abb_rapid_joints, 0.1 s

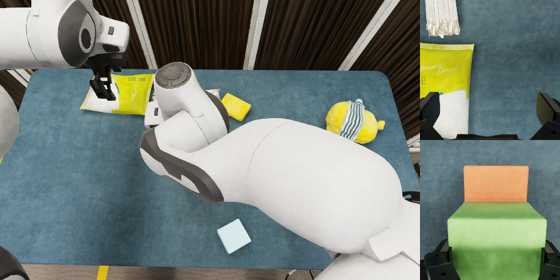R joints 10 23 20 -115 -11 136 -97, 528 47 126, 0 0 -100, 100 -2 0, 61. L joints -7 18 6 -99 -2 117 47, 645 237 261, 0 0 -100, -100 2 0, 85. Camera 225 -29 858, 39 1 -92, 0 -100 -1
T_ROB_R: MoveAbsJ [10.2,22.9,19.9,-114.5,-10.6,135.7,-97.4], vmax, fine, tool0;
T_ROB_R: g_MoveTo 61.2;
T_ROB_L: MoveAbsJ [-6.7,18.1,6.3,-98.6,-2.3,116.7,46.7], vmax, fine, tool0;
T_ROB_L: g_MoveTo 84.6;

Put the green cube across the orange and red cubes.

T_ROB_R: MoveAbsJ [10.4,22.9,19.9,-114.2,-10.7,135.5,-97.2], vmax, fine, tool0;
T_ROB_R: g_MoveTo 43.5;
T_ROB_L: g_MoveTo 85.0;
